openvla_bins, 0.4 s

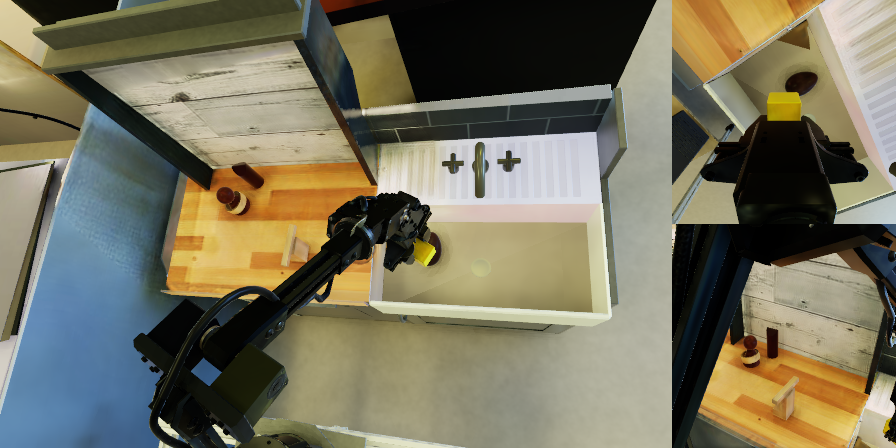R 111 32 648, 30 29 91, 57 -82 7, 28. Camera 792, -30 -30 -91

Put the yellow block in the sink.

170 141 128 138 137 157 0
